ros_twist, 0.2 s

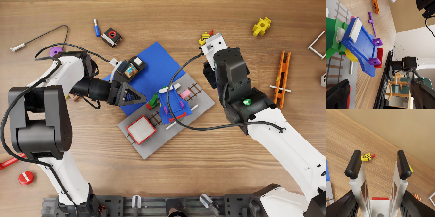R 402 -137 216, 86 -5 -52, 23 -86 46, 44. L 301 96 145, -14 -95 -29, -30 -24 92, 68. Camera 29 21 890, 31 1 -95, -1 -100 -1

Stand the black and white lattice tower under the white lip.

right_twist: {linear: {x: -0.014, y: 0.108, z: 0.069}, angular: {x: 0.36, y: -0.25, z: 0.16}}
right_gripper: {position: 0.000}
left_twist: {linear: {x: 0.000, y: 0.000, z: 0.000}, angular: {x: 0.00, y: -0.01, z: 0.01}}
left_gripper: {position: 0.068}
